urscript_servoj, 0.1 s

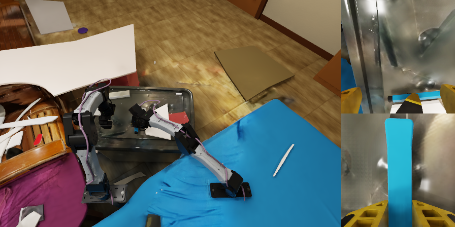R joints 51 164 146 -40 1 51, 413 192 486, 34 40 -85, 6 -91 -40, 22. L joints 2 115 92 -66 0 -87, 380 324 590, 0 0 -100, 100 -1 0, 80. Camera -163 15 1471, 55 -4 -83, -3 -100 2
servoj([0.8878, 2.8618, 2.5485, -0.7051, 0.0110, 0.8939]) # right
rq_move(197) # right
servoj([0.0435, 2.0090, 1.5974, -1.1585, 0.0035, -1.5204]) # left
rq_move(39) # left

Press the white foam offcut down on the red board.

servoj([0.8969, 2.8798, 2.5410, -0.6956, 0.0347, 0.8980]) # right
rq_move(255) # right
servoj([0.0435, 2.0090, 1.5974, -1.1595, 0.0035, -1.5204]) # left
